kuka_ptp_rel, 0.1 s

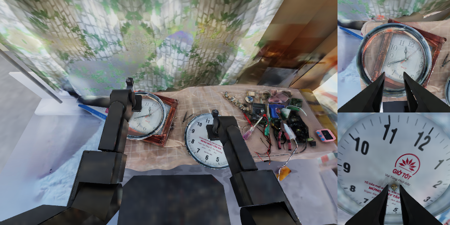R joints -3 3 5 -79 -3 -4 81, 445 -200 33, 1 -1 -100, 1 -100 1, 25. L joints 13 -1 -5 85 2 5 -76, 566 184 138, 36 -1 -93, 0 -100 1, 41. Torso joints 122. Base. Camera 216 26 686, 50 -1 -87, -1 -100 0

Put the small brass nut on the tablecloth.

R: PTP_REL {A1 0.09, A2 0.00, A3 0.00, A4 0.00, A5 0.00, A6 0.03, A7 -0.12}
R: GRIP(20.3)
L: GRIP(41.3)
